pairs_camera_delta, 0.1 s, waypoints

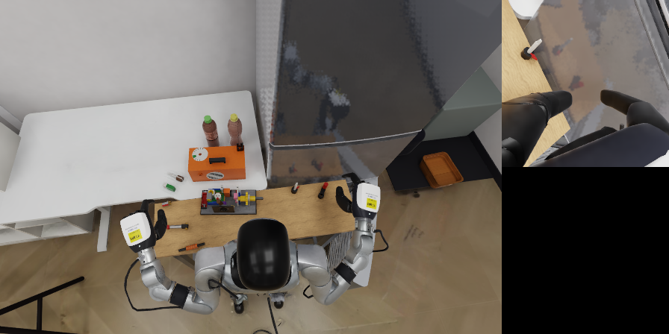R 332 58 982, -40 -43 81, 32 -89 -31, 33, tips -19 99 189, -19 145 197, -18 101 111, -37 101 107, -57 105 101. L -329 139 941, 19 -51 84, -49 -79 -37, 31, tips 10 98 191, 12 145 196, 12 102 112, 31 108 109, 50 113 101. Camera 1120, -1 -46 -89

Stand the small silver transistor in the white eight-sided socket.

R: position x=+0 y=+0 z=+0 rotation rx=-0.1 ry=+0.0 rz=-0.2 grip=+2 thumb thumb_x=+0 thumb_y=+0 thumb_z=+0 index index_x=+0 index_y=-2 index_z=-1 ring ring_x=+0 ring_y=+0 ring_z=+0 | L: position x=+0 y=+1 z=+1 rotation rx=+0.0 ry=-0.1 rz=-0.4 grip=+6 thumb thumb_x=+0 thumb_y=+1 thumb_z=+0 index index_x=+0 index_y=-1 index_z=+0
